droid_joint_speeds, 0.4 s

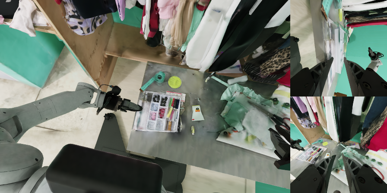R joints -132 -62 167 -129 20 47 80, 260 -393 273, 75 35 -56, 42 -91 0, 25. L joints 70 -38 -26 -85 -104 41 -36, 297 32 16, 3 -97 -22, 1 -22 97, 34. Camera 105 -40 767, 32 7 -94, 23 -97 0

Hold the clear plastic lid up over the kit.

[0.00, 0.00, 0.00, 0.00, 0.00, 0.00, 0.00, 0.71, 0.00, -0.02, 0.00, -0.03, -0.04, -0.01, 0.06, 0.58]
